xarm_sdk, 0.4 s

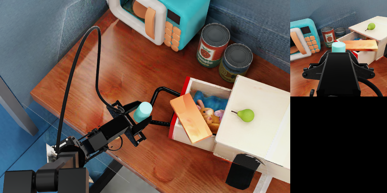R 259 69 148, 95 -20 -24, -24 -96 -15, 30. Camera 28 -131 915, 32 26 -91, 63 -77 0
arm.set_servo_cartesian([259.4, 68.7, 148.1, -147.5, -73.8, -45.4])
arm.set_gripper_position(477)

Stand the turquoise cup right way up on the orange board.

arm.set_servo_cartesian([268.6, 48.1, 157.6, -168.9, -71.0, -10.4])
arm.set_gripper_position(367)
